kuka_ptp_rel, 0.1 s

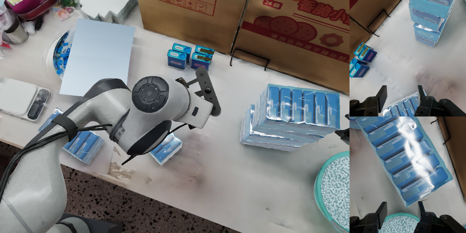R joints 20 -11 -41 -108 5 103 -87, 502 -477 430, 14 18 -97, 91 -42 6, 53. L joints -26 -11 -10 -120 -3 131 26, 481 -52 403, 29 -24 -93, -85 -51 -13, 53. Camera 199 -55 1237, 27 6 -96, 21 -98 0

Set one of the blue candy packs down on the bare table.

R: PTP_REL {A1 -0.14, A2 2.79, A3 -1.04, A4 2.42, A5 1.92, A6 -1.68, A7 -3.48}
R: GRIP(52.9)
L: PTP_REL {A1 -0.37, A2 2.16, A3 -0.60, A4 2.55, A5 1.14, A6 -0.51, A7 0.34}
L: GRIP(52.9)
